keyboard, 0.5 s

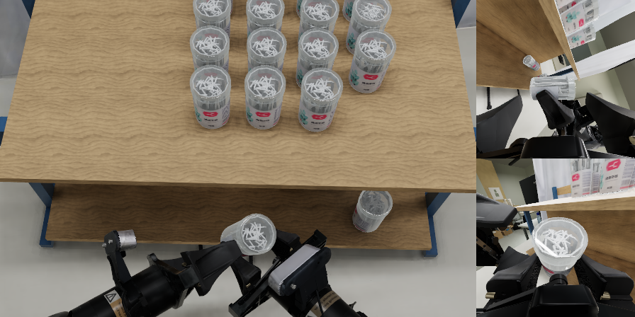R 8 773 271, -68 13 72, 73 16 66, 48. L -31 747 240, 81 21 55, 36 -91 -19, 97. Camera 989, 0 89 46, 100 0 0

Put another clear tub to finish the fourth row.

R> d65 r11 w8 k1 e4 l2 x43 L> d41 f31 w21 i15 e12 j7 x30
